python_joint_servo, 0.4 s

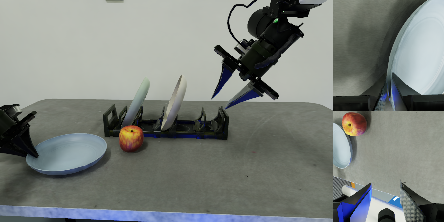R joints 16 85 77 -66 -35 25, 276 -127 184, 5 60 -80, -7 -79 -60, 34. L joints 29 103 60 -56 35 20, 274 342 24, 13 -57 -81, 17 -79 59, 6. Camera -224 -51 326, 94 8 -32, 9 -100 0
right.servo_j([0.275, 1.476, 1.338, -1.146, -0.608, 0.429])
right.gripper.move(0.034)
left.servo_j([0.507, 1.806, 1.050, -0.976, 0.606, 0.346])
left.gripper.move(0.006)

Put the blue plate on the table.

left.servo_j([0.507, 1.804, 1.048, -0.988, 0.603, 0.346])
left.gripper.move(0.000)
